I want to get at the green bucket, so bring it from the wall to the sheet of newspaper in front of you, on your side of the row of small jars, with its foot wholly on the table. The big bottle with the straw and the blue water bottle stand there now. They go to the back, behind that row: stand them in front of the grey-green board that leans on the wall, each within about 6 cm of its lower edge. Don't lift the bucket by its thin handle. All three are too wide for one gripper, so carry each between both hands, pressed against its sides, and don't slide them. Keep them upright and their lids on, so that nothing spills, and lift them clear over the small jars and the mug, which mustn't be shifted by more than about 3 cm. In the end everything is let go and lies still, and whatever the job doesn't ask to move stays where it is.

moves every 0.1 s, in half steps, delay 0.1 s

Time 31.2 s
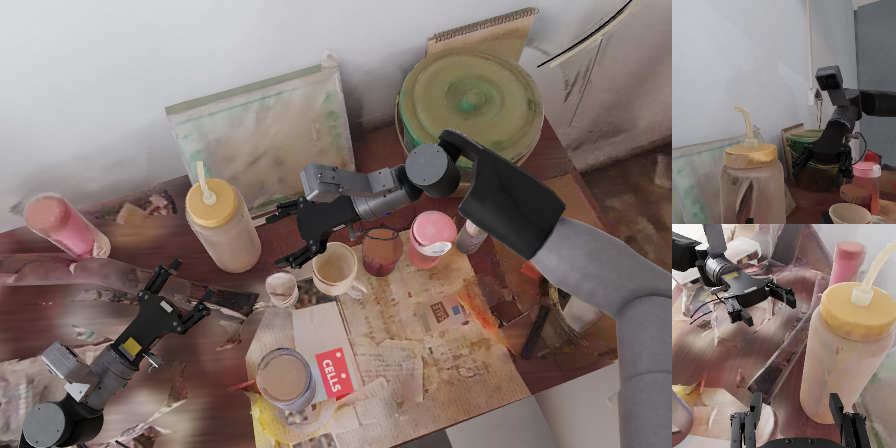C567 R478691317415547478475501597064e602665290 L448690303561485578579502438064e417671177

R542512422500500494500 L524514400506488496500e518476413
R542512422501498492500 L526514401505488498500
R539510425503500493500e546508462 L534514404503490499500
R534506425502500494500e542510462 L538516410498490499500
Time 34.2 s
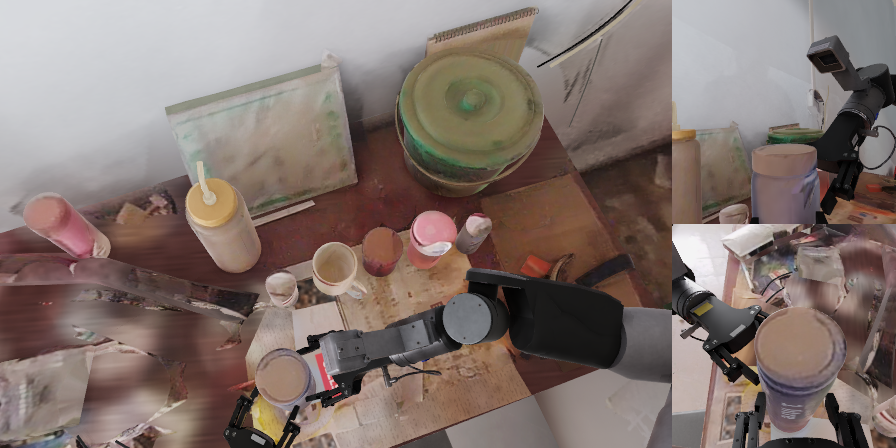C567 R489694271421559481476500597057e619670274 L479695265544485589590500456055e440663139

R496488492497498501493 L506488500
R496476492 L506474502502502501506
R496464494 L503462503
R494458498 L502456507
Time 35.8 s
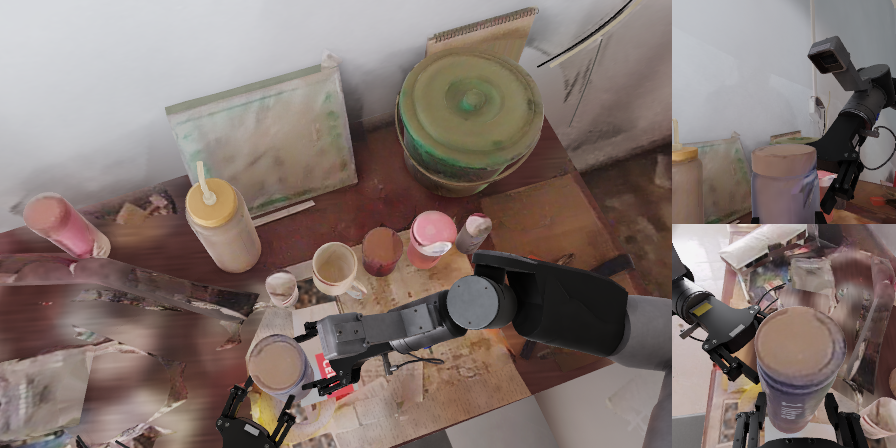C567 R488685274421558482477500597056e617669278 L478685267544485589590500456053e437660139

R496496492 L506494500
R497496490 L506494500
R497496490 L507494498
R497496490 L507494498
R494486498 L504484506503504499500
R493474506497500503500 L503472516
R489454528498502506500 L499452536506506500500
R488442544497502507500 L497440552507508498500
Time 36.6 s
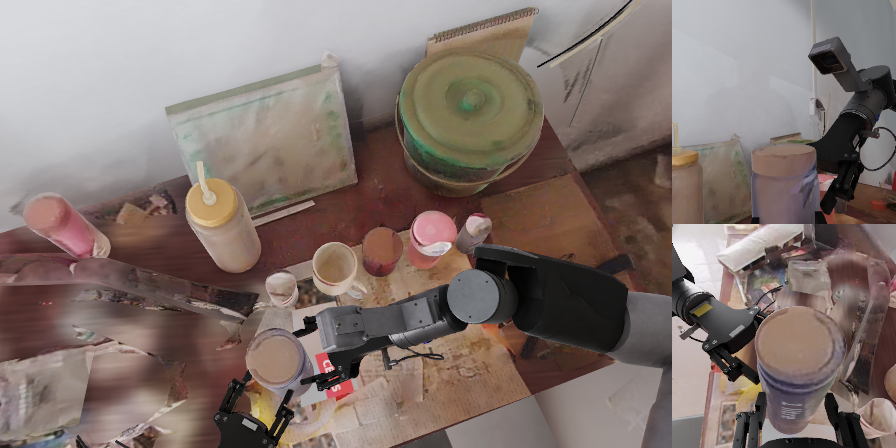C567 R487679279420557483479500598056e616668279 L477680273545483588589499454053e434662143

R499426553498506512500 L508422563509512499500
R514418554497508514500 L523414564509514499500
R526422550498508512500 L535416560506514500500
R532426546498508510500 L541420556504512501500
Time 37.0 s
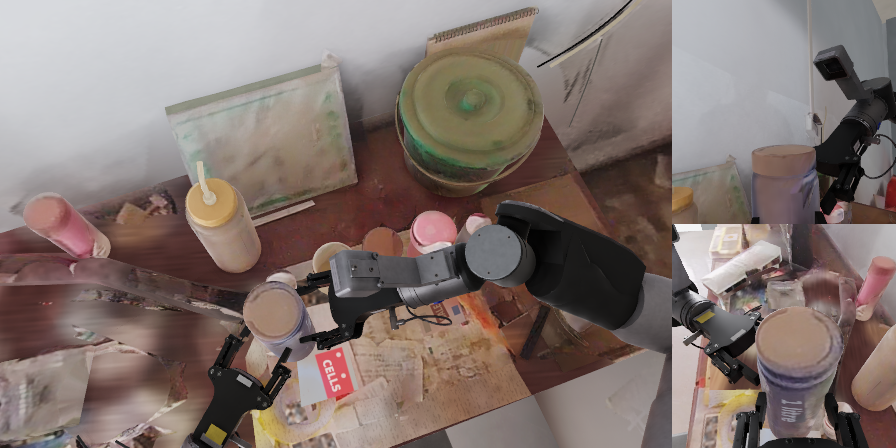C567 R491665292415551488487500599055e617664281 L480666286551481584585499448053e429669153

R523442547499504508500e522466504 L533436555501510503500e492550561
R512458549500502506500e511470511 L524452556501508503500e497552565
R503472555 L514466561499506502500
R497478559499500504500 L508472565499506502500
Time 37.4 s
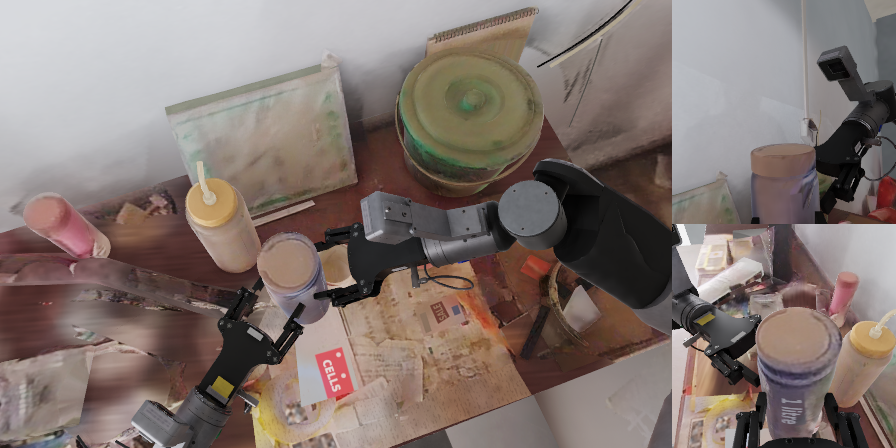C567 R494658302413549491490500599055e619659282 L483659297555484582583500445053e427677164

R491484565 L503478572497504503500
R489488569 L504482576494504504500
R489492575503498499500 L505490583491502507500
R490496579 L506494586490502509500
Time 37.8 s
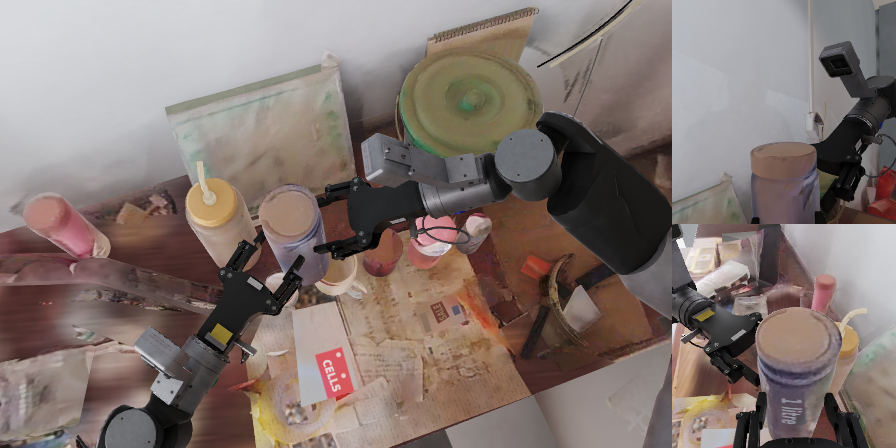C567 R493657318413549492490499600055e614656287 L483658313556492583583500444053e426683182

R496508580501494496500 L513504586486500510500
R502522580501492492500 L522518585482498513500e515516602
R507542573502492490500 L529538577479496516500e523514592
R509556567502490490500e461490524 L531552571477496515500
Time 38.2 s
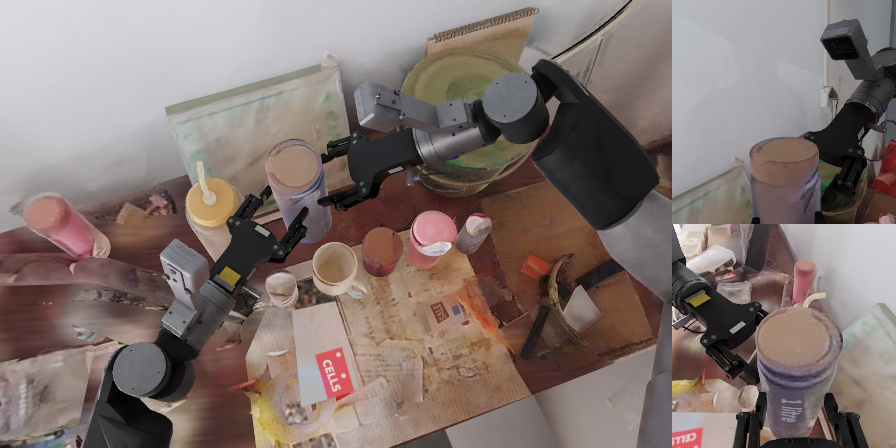C567 R495662336416554490487498599055e608653293 L484664330553509584585501447052e428686200

R511580557500490489500 L533576561479498511500
R508594548499492491500 L533590555481496510500
R504594529498494493500 L529590536485498505500
R499582515497496497500 L526580522490500503500
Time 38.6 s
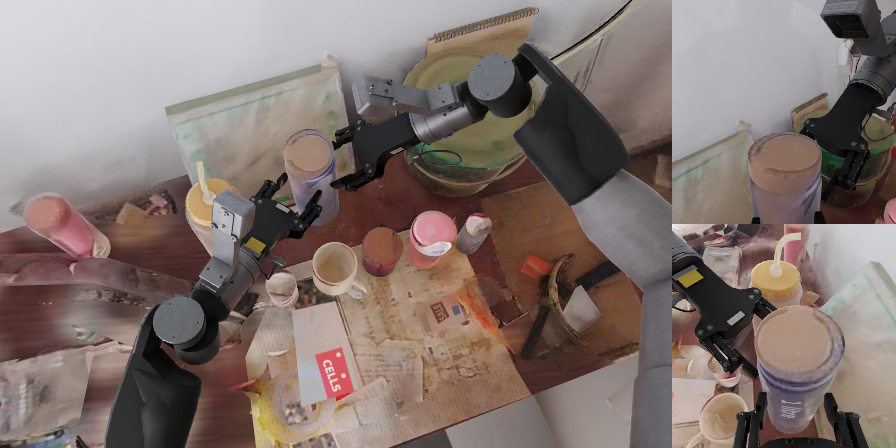C567 R498682348421560488483497598054e602654295 L488683341547526584587501451052e433687210

R495562502 L521560512
R493548495 L519546505e522514500
R491530490 L516528502e518512498
R489522489e497494503 L515520499
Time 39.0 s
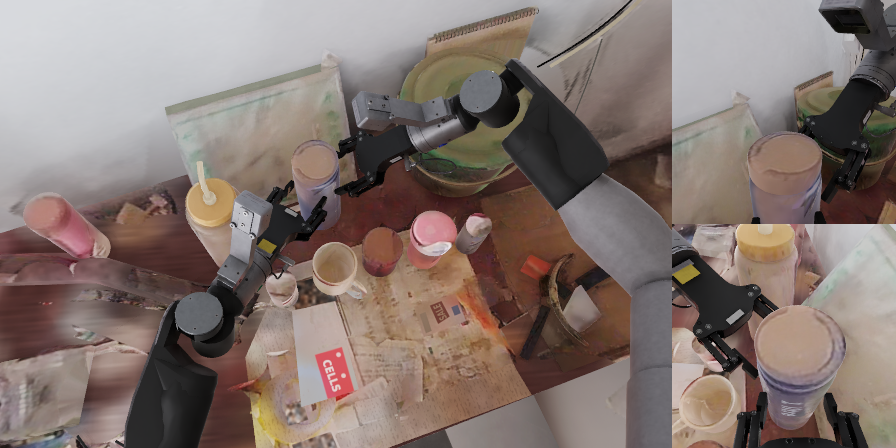C567 R499692350422561488483498599054e601655295 L488692343547528584587501451052e435689211

R489514489e498488506 L513512499
R492512488 L518510498
R498506495 L510506497501502498500
R506506500498498499500 L501506496
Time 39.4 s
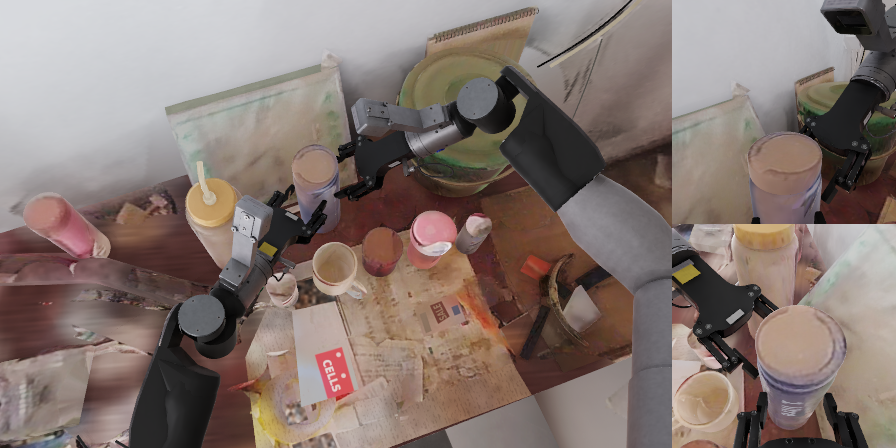C567 R499694350421560487482498598053e601655295 L488694343547527584587501451052e435689210

R512504502499500497514 L496506488498502499514
R518504504499500497510 L492506482498500499512
R516502504500500500506 L489506489497498501508
R509500505e508490501 L494504498
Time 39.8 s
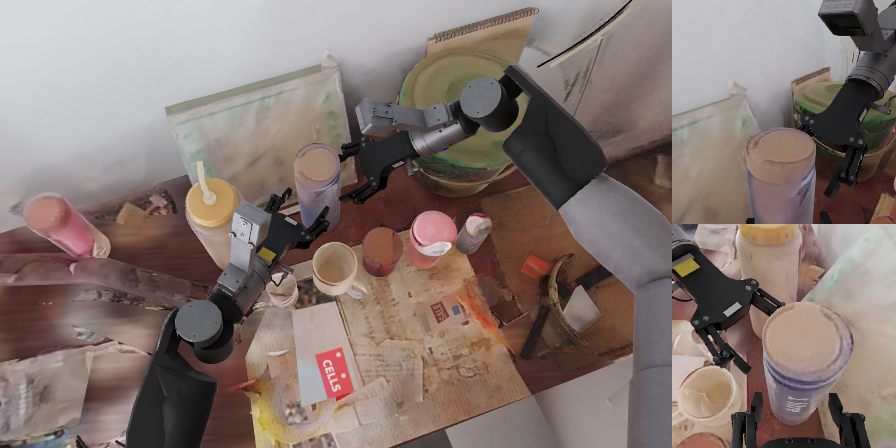C567 R501694350422561486481498598063e601654295 L488695341548528583587501450063e435689208

R503502503e506490502 L496502500
R503502503
R502500505
R502498505
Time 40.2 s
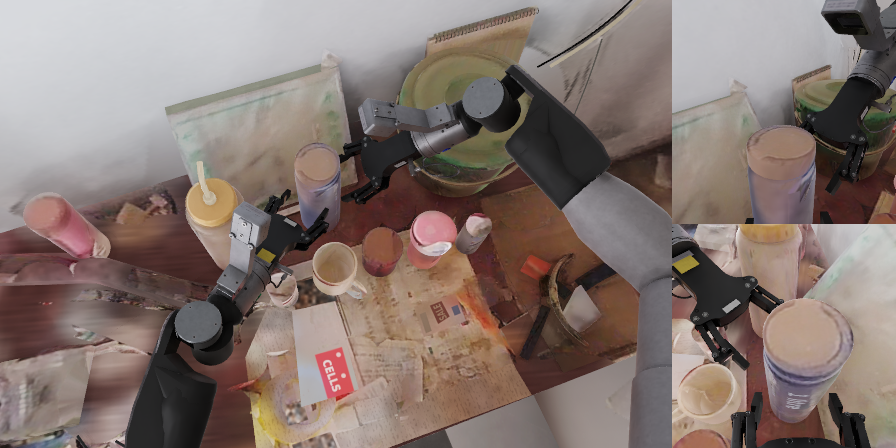C567 R501694350422561486481498598063e602653295 L488695341547528583587501451064e435689208

R503500503
hold
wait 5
R501494509498506499500 L507500494
R504486517496512500500 L513498488497500501500
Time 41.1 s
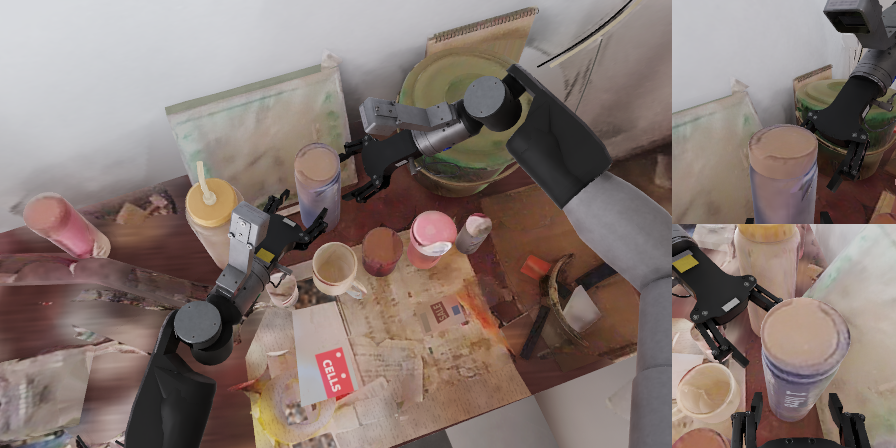C567 R502694351422561487483499599063e602653295 L487695341547528584587501451064e435689208

R511470532490522505500 L529496474494502504500
R517460545487528506500 L539494465493502508500
R534450564484540509500 L553494462492502510500
R545440579481548512500 L561492463491500512500
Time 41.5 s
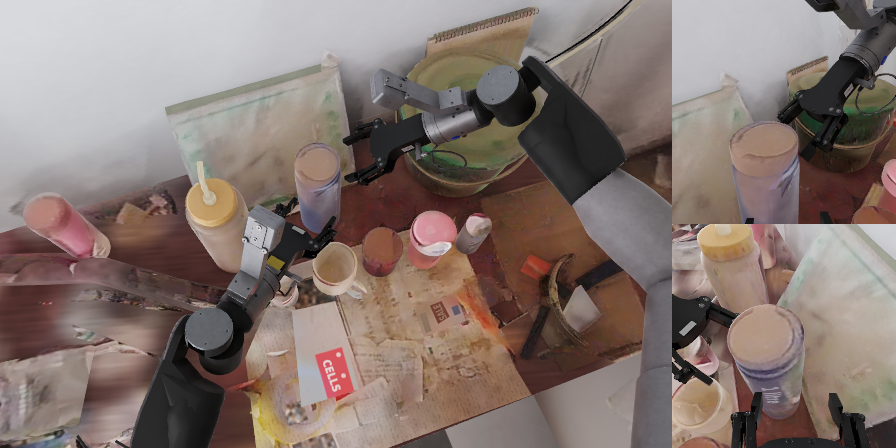C567 R507685363417556502510511599063e605652294 L494695334543537582588503452064e436690208

R563442583478550513500 L568490472493502512500
R568446585477550515500 L569488481493504512500
R583452587478552518500 L564490494494502515500
R588456584478550519500 L563488504496502516500
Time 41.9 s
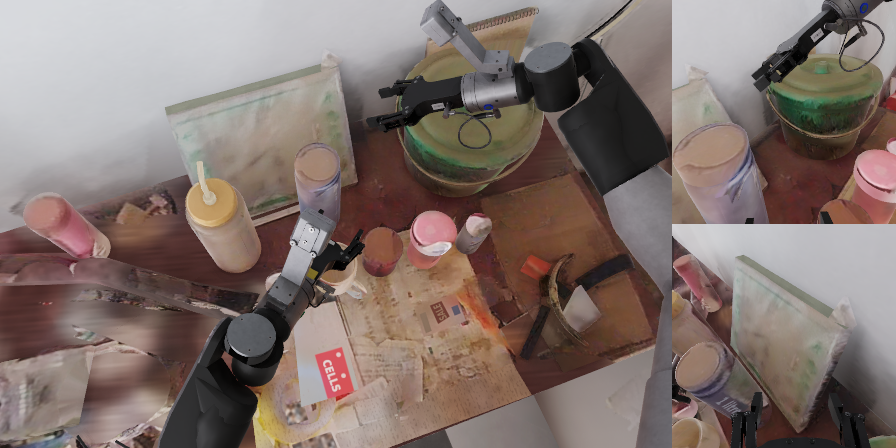C567 R519675378416549522539527588063e609652292 L504694331539546580587509452064e441691213

R598466581476550523493 L562492517498504516460
R602468581478550526493 L556496527498506516460
R610480577479548526495e505528487 L553502535500506517460
R611484574479546528500e498528489 L548502544502506518475
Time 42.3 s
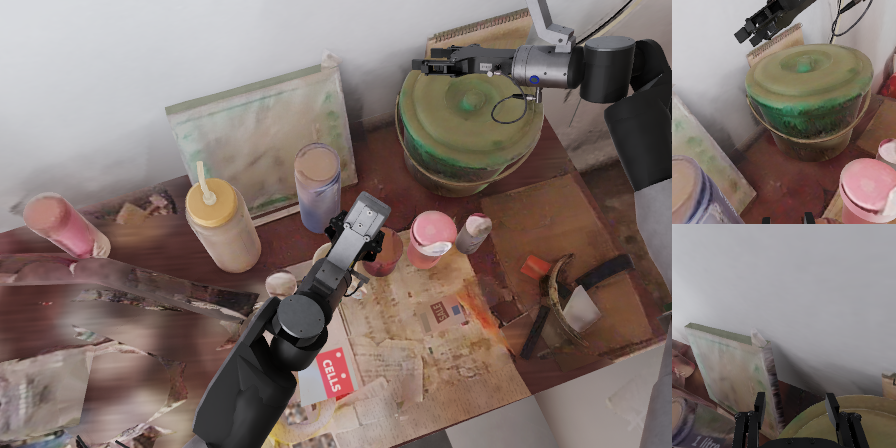C567 R541667396420540545560548564057e612654290 L515694336535552578584519449021e447690224

R608496564477544534500 L546506549502508518487
R610504560478542535500 L542506554504508518500
R611520550478540537500 L538510559506510519500
R610530543478540541500 L536514563508514520500
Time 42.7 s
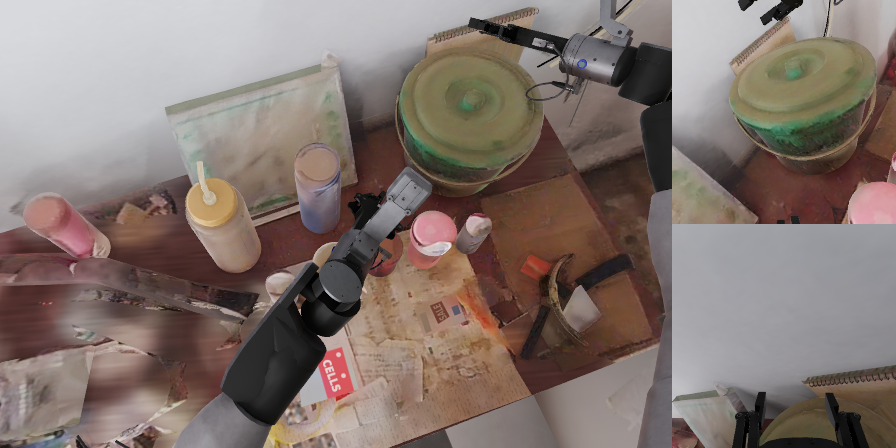C567 R563666408428529563560572535056e612659287 L523696347533554577578530445005e451683237

R602550530478536543500 L527518566511516523500e499446559
R594564518477532545500 L521520563511516523500e501444554
R580584502474528546500 L512524558513520522500
R569596487474524548500 L508526552516522521500
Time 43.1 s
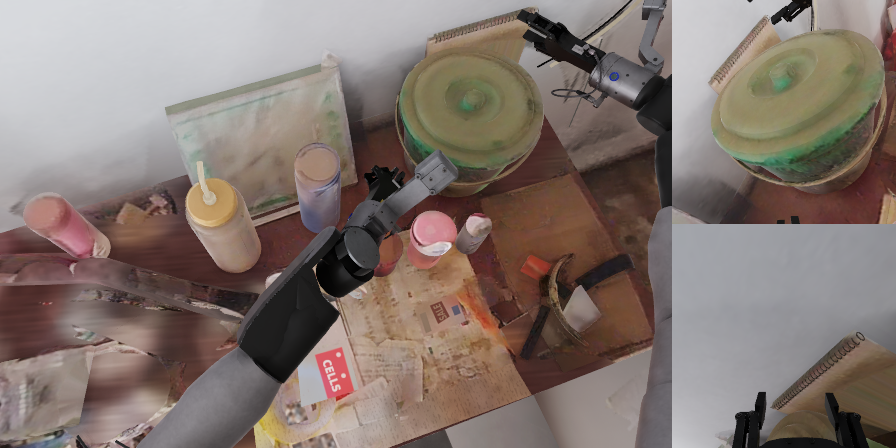C567 R584679412437516576533594507056e612667282 L528701361536552577563547439005e452674247

R546616468474518546500 L497534542518522522500
R529626456474514546500 L496532533518524520500
R512618451477510538500 L493530519513520516500
R502598456481506529500 L488526510510516512500
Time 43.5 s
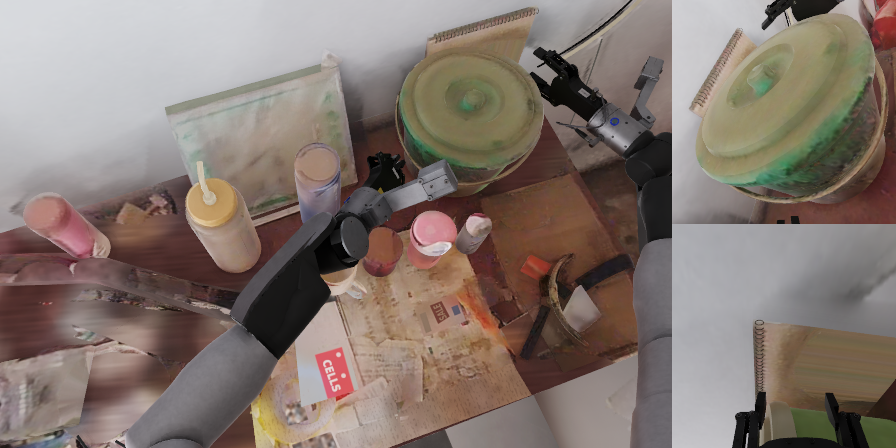C567 R589700405440510579504599490056e610675277 L527706367542548577548561437005e451669251

R495562468489502517500 L493518502508512507500
R498542478494500511500 L494514500505506504500
R500518489497500507500 L500506500
R501510496 L501504498
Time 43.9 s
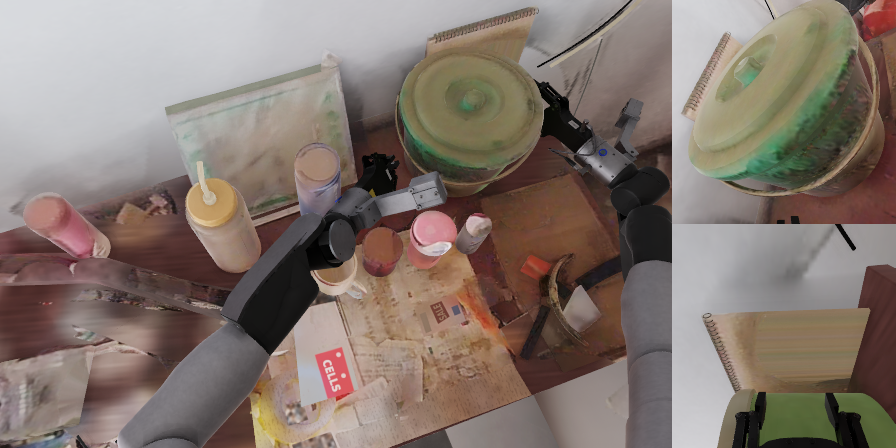C567 R589707401440509579497599486056e609679274 L526708368544546577544564437005e450669251

L503504497
L503502497
L505502498
L503502497
L503502497
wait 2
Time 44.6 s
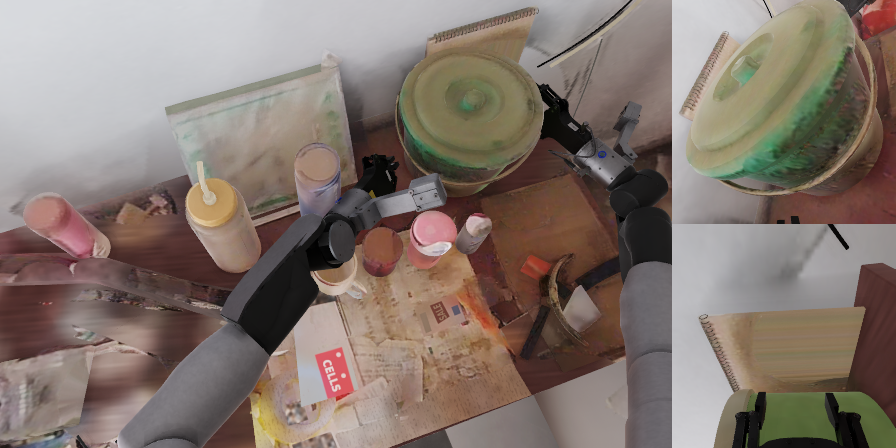C567 R589707401440509579496599486056e609680274 L526708367544546577543564437005e451669251

hold
R491512495 L512516507
R482524491 L523532513
R475534486 L530542516498502499500
R473536486502500501500 L532542518
R475532486 L528532517
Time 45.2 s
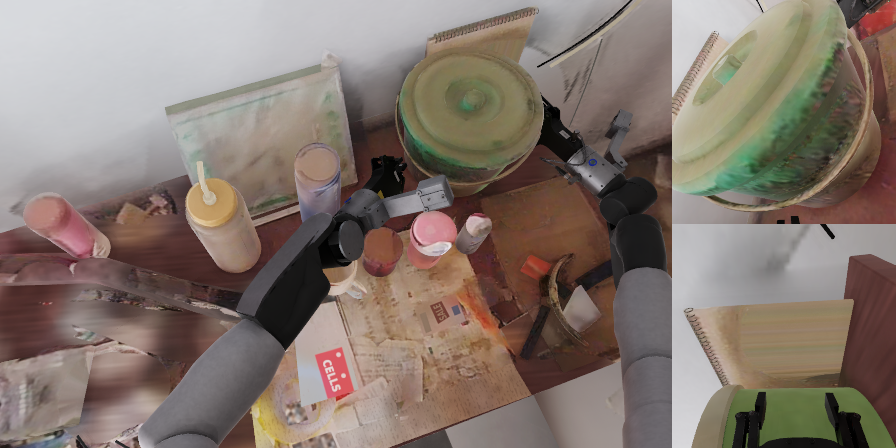C567 R584713398440508580495599487056e607682272 L533715371545546576543564436005e459669253

R479530488 L525524514
R482520491 L521510508500502500500
R481514493500496500500 L518502503
R483508494 L517496500501502498500
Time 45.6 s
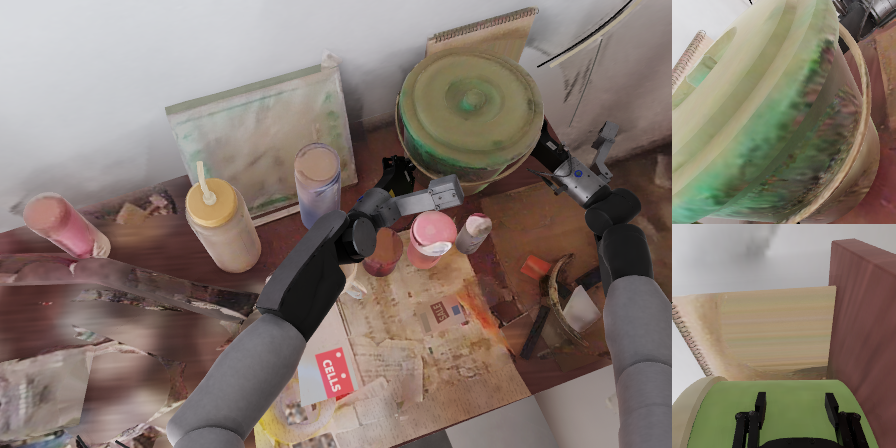C567 R582717397440507580495599487056e606683271 L536718372546546576542564436005e464669254

R481508493 L522488498
R481506493 L520488497
R481506493498494499500 L520488497
R481506493498494499500 L520488497
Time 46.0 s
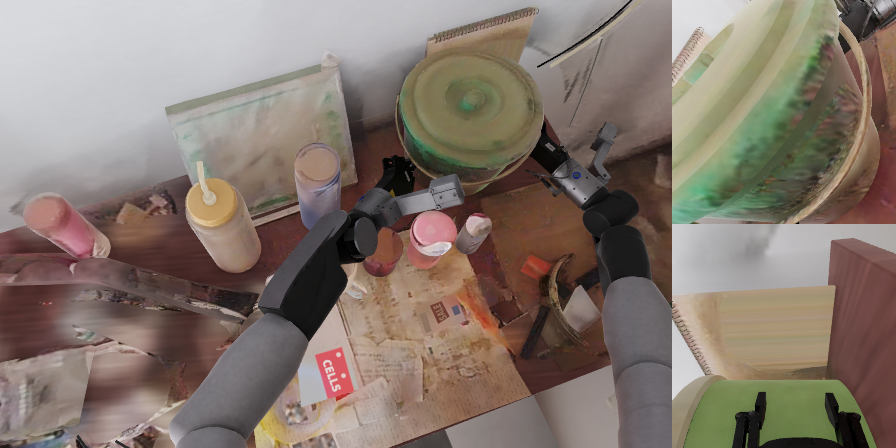C567 R582717397440507580495599487056e606684271 L536718372545547576543564436004e465669254

R481506493498494499500 L520488497
R481506493498494499500 L520488497
R481506493498494499500 L520488497
R481506493499494497500 L520488497
R481506493499494497500 L520488497
R481506493 L520488497
R481506493 L520488497
R481506493 L520488497
R481506493 L520488497
R481506493 L520488497
R469504491500492500500 L537476497504508495500
R456502488499490502500 L555464495507510494500
R457494490499490502500 L553458496507508494500
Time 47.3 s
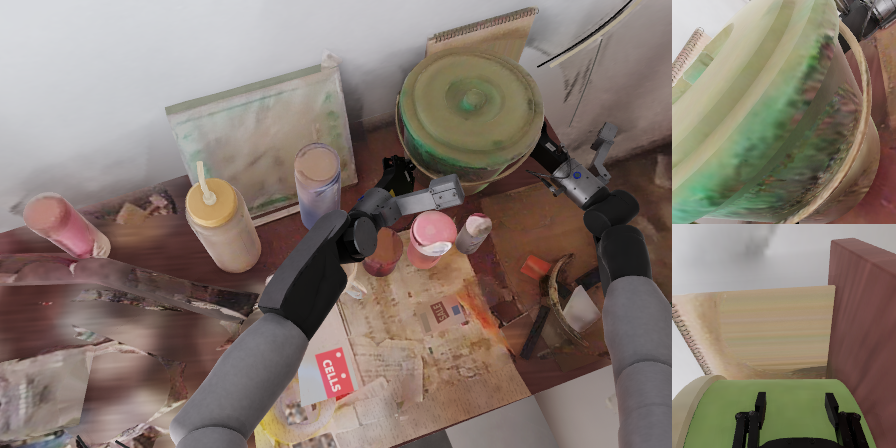C567 R582717397441507580495599487056e606683271 L536718372545547576542564436003e465669254

R457484490502488501500 L553452496507508492500
R457482488502488501500 L551448494507510492500
R457482488503488503500 L551446494507510492500
R457476488503490503500 L551440494507510492500
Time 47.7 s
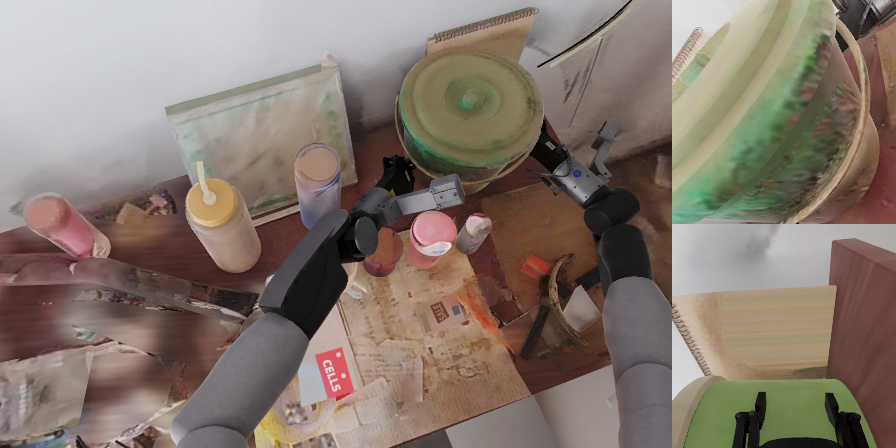C567 R582716397441508580495599486056e607684269 L536717372545547576542564436003e464669254

R458472486503490503500 L551436494507508492500
R455458483503488503500 L546424492508510490500
R449448481503488503500 L540414489508510490500
R445436477505488504500 L535404485508510490500
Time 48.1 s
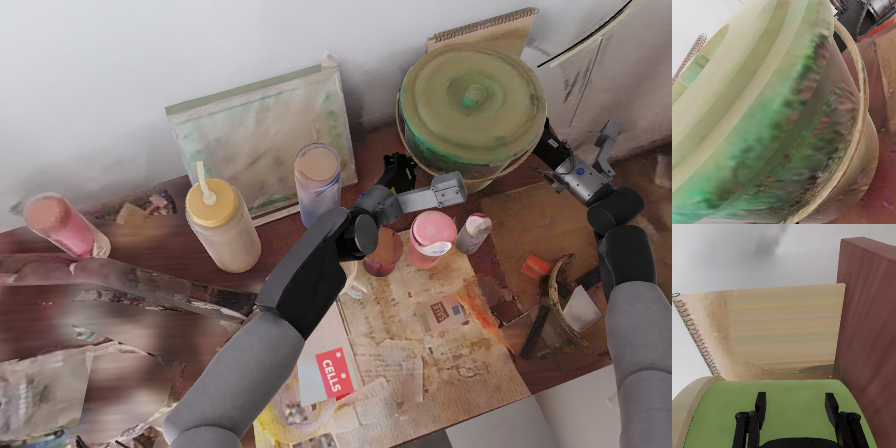C567 R581710396441509580496599486056e608686265 L535711371546547576542564435003e460668254

R444430473505490504500 L532400482508512490500
R442426468506490502500 L529398479509512488500
R437424464506490502500 L524398477511512489500
R434424458506488502500 L521398474510514491500e455474500
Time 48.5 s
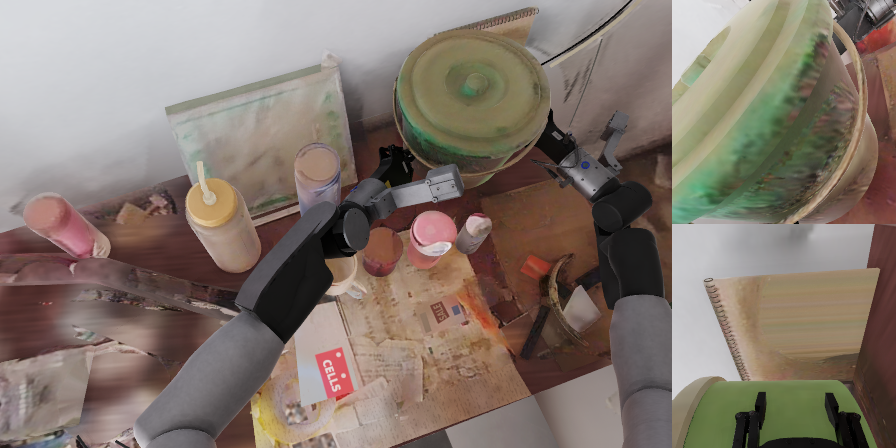C567 R579700393442509581496599486056e609688260 L533702368548545575541564435003e453666253

R434422454507488503500 L518396470508514490500e454472498
R431420451507490503500 L515396465510514491500
R430422446506490502500 L513398460511516489500
R426422440506488502500 L507400458511516489500
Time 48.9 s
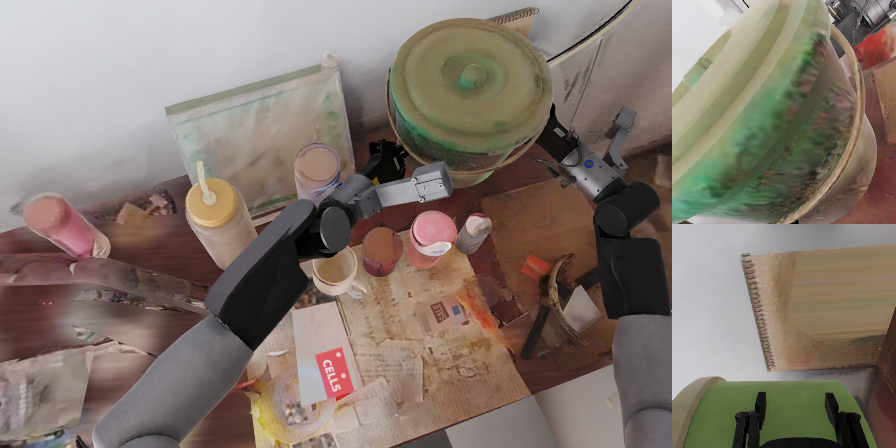C567 R573687386443509582495599486056e608692252 L527688362553543573540564434003e441662250

R425422438507488503500e472524466 L506400455511516489500
R425426431507490503500e465528463 L504406448511516489500
R425426427507490503500 L504408444511518487500
R425434416507490503500 L503416435512520485500
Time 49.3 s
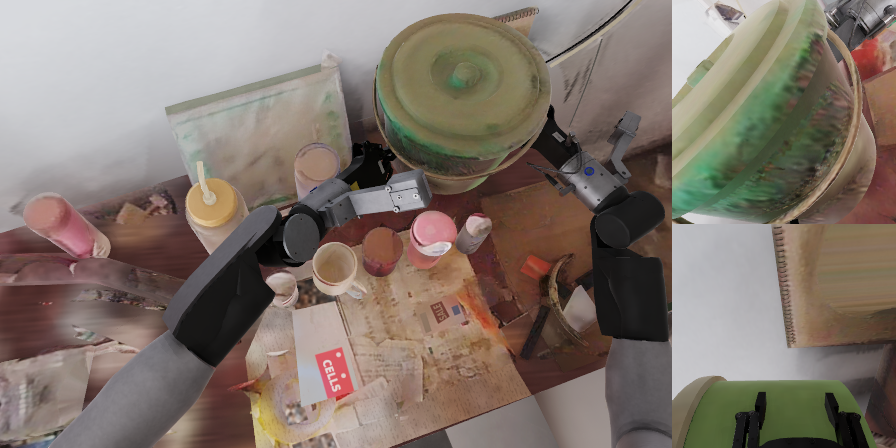C567 R567677376445508583495599487056e606695243 L520678354559539570538564433003e430661243

R425440410507488503500 L503424429512520485500
R427458398506488502500 L502442415512520485500e457518443
R428466390506488502500e464518420 L503452407512520485500e461524434
R432482380506486502500e460514406 L506468398511522483500
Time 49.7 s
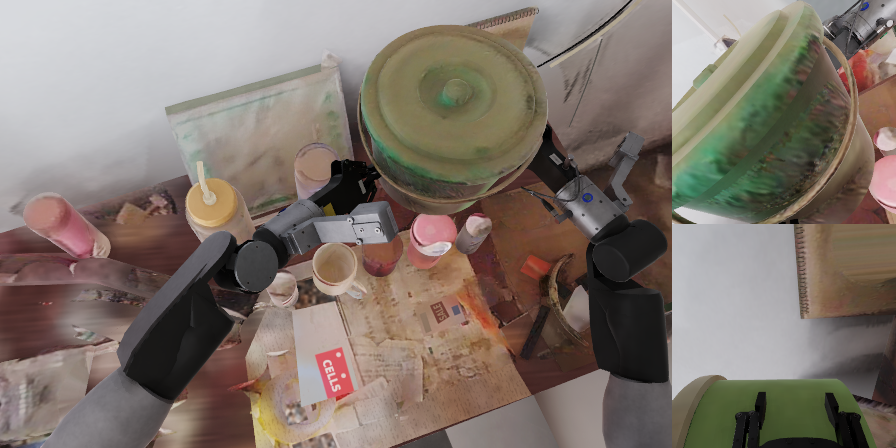C567 R562672359446508584494599487056e602697229 L514674339568532566536564432003e420662230

R435488377507486505500 L508478392513522483500
R443498374506484502500 L515488386511520483500
R447502373506480502500 L519494386511518483500
R456500377506478502500 L528492386511516483500e484522417
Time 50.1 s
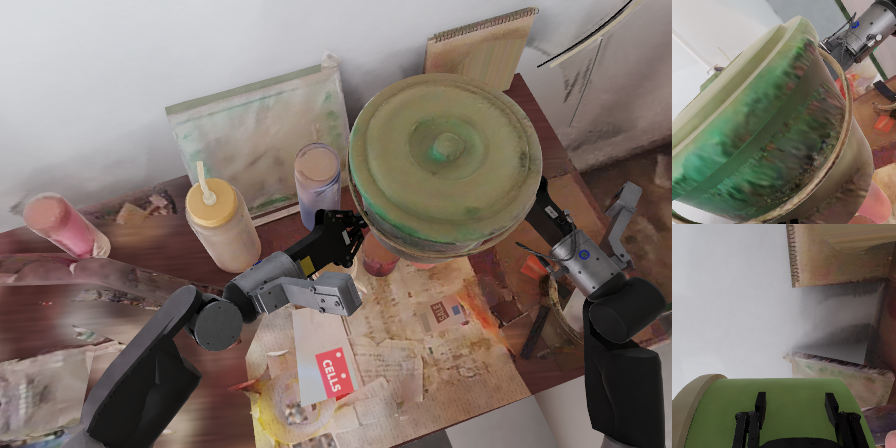C567 R560676339443507582494599488056e599694208 L512677319576523561535565432003e414665214

R462500379505476504500 L532490386511514483500e492522420
R471490383505474504500e531434405 L541480385510512480505
R477482385505472504500e546422412 L545474385509512482505
R482480389506470502500 L551472387508510484505
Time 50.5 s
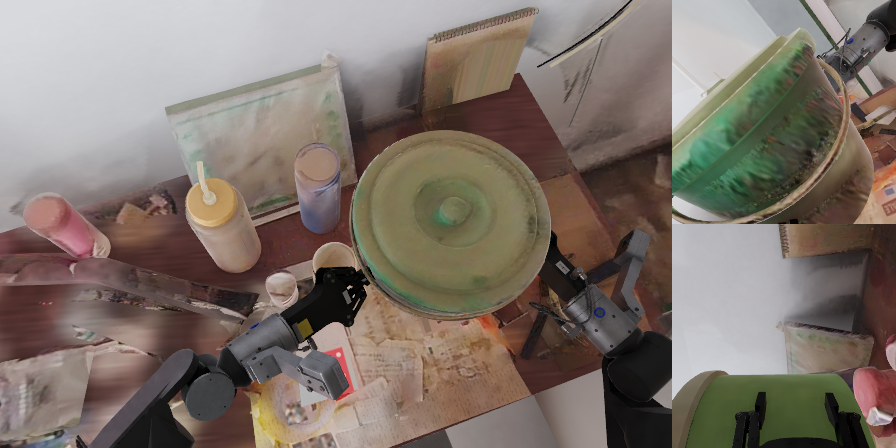C567 R562678322437505578493599488056e601685192 L515679301579515559537565433003e411666200

R485480392504470501500 L550474390508508484505
R477488408504472501500e535428453 L543480403508506484505e502504443
R467498422504474501500e536436466 L533488418507504488505e504504448
R455516432501476503500 L514506441504502491505
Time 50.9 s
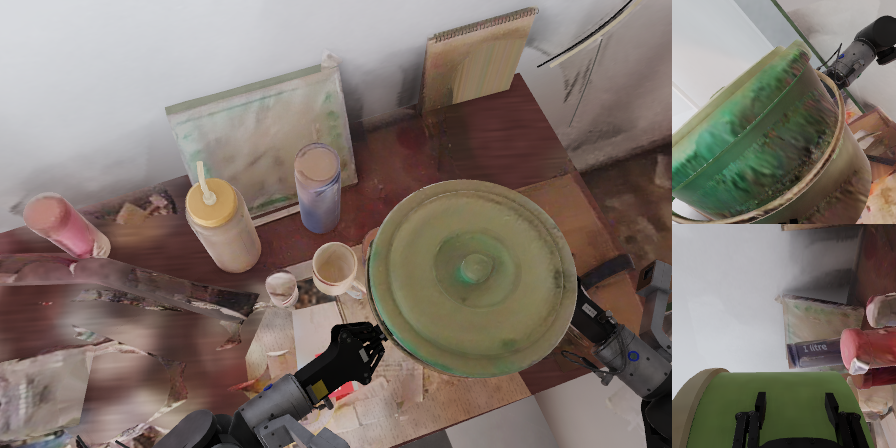C567 R565679308430505571495599488056e605673181 L520680284580509559540565436002e410665189

R447526442500482504500 L503512452503502493505
R441532452500488504500e488482481 L494516464502500494506
R437530457502490505500e498476482 L492518471502500494507
R437534457500490504500 L490518475501502496507
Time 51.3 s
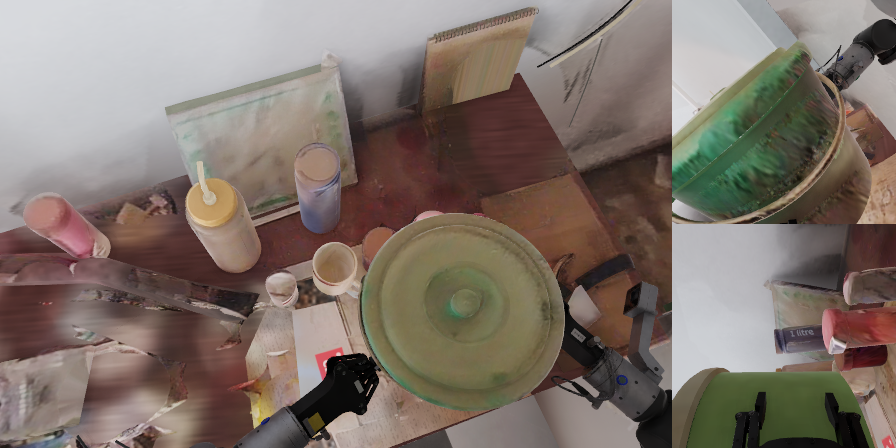C567 R561689301429505571496599489056e602668176 L516690276579510560541564435000e409662182

R437534457498492506500 L490518475501502496507
R436532459498494506500e493480485 L489514477504502495507
R436534459498496506500e509472486 L490516475504502495507
R436548455498494506500 L489530477501502496507
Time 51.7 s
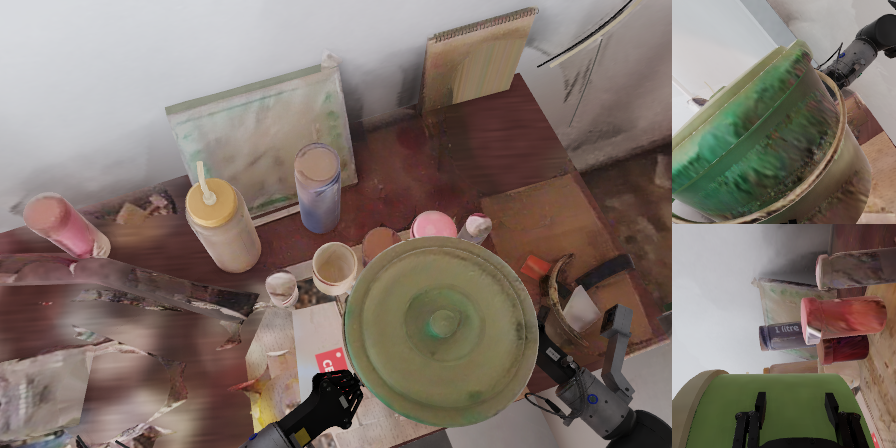C567 R556697297432505573495599488056e600666173 L511698273578511561541565436000e409660179

R438558455498494506500 L491538478501502496507
R443554464498494506500e519500507 L499532485502502494507e514522486
R448546472498492506500e541500517 L508524490503502493507e517530489
R454532474498488506500 L511510498505502491507
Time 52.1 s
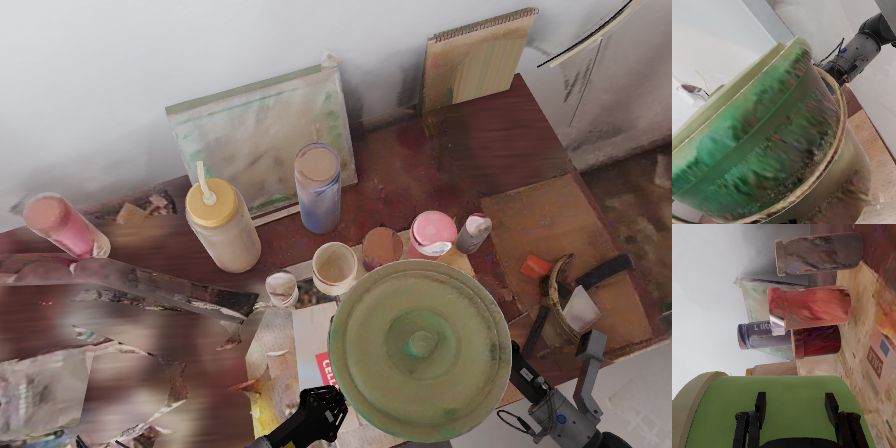C567 R552710293435506576495599488056e601665173 L507710269578514561540564434000e410661176

R457522478500488506500 L515502499505502491507
R459508483502490507500e530504518 L521486501505502491507
R461502483500490506500e536498518 L523482500505504491507
R461500479498488506500 L523478502505504491507
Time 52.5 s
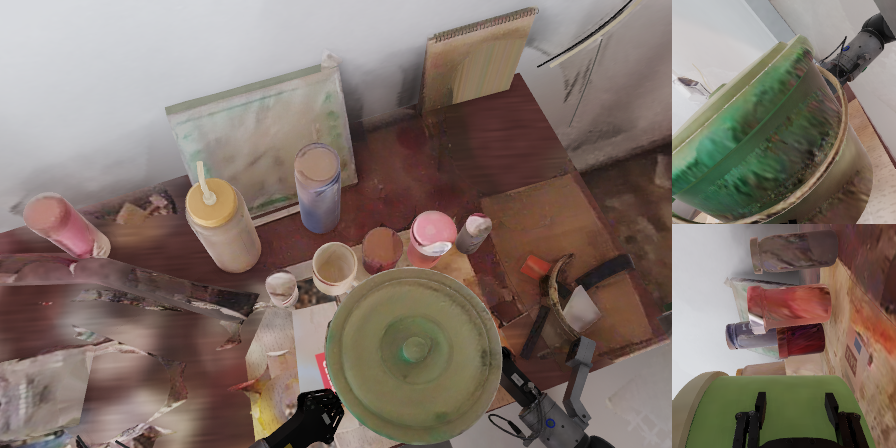C567 R552715292435506576495599488056e606666176 L506715269577514562540564435000e412664176

R461500479498488506500 L523478502505504491507
R467498481498490506500 L519480501505502493507
R471498485499490504500e520498510 L513482499504502495507
R483498489499494502500e522496510 L505490498501500496507
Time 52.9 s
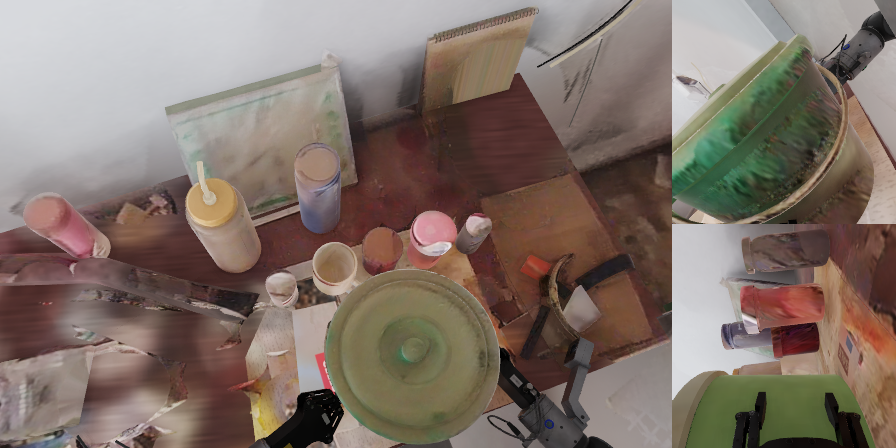C567 R552717292435507576495599487056e609665177 L506717269577515562540564435001e412664176

R491500495500496500500 L496496499501500498507
R502498501 L487498495500500500506
R512496507 L479500492500500500505
R512496509 L482502497
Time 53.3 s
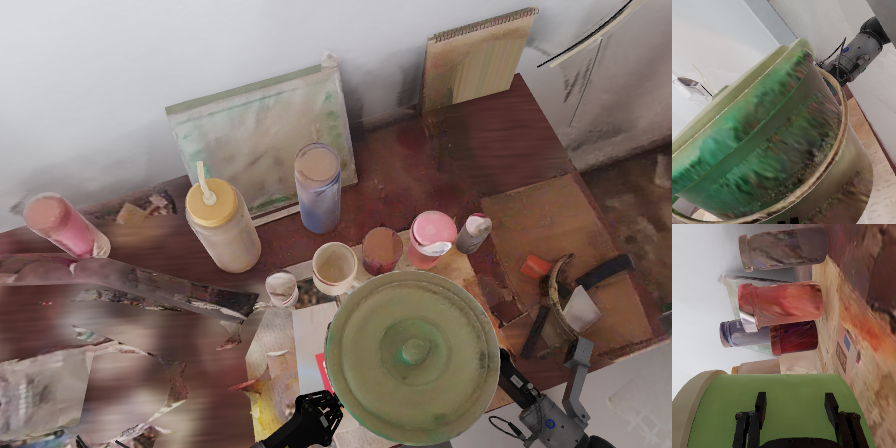C567 R553717292434507574495599486056e611665179 L504716267578514561540564435004e412663176

R504498506 L490502503
L495500502
L495500502
L497500503
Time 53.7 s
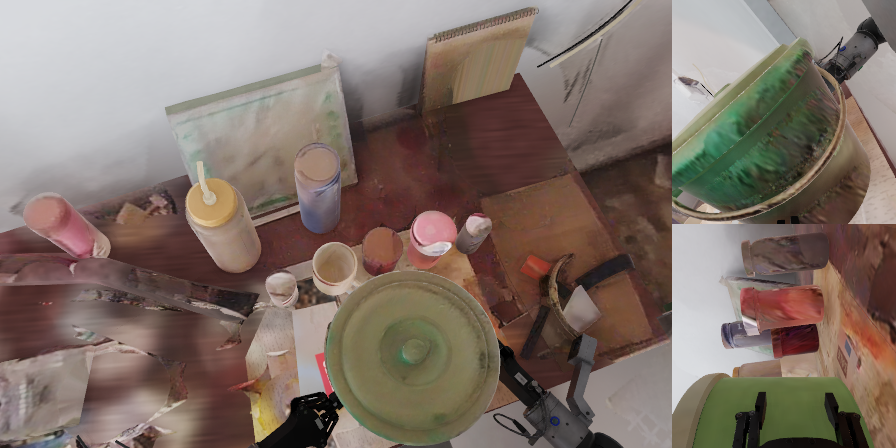C567 R553716293434507574495599487056e612665179 L503717267577514562540564435005e411662175

L497500503
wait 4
R511490506 L489498496
R521482512 L478496490
R534472517 L466496483
R542464520 L459494478
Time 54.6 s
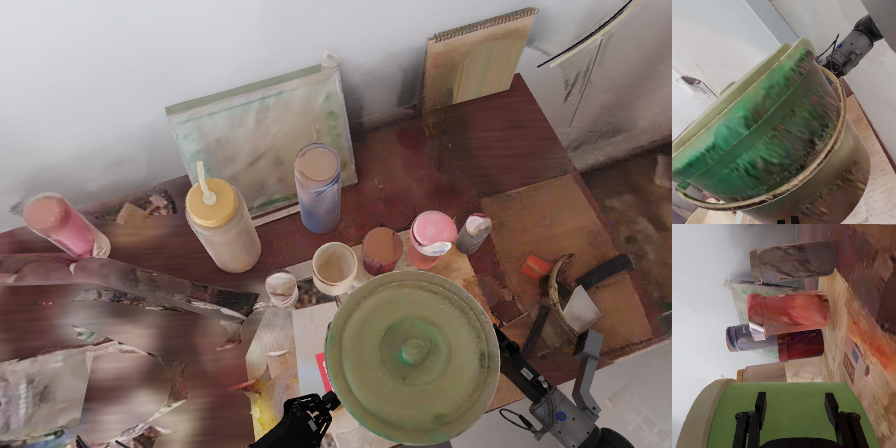C567 R558712296434506574494599486056e614663180 L498715265577514562541564435005e410658174

R545462521501500498514 L455496477499500502540
R544464521501500498514 L455496477499500502540
R531476514501500498509 L467498481499500502540
R521484508 L477502487499500502535
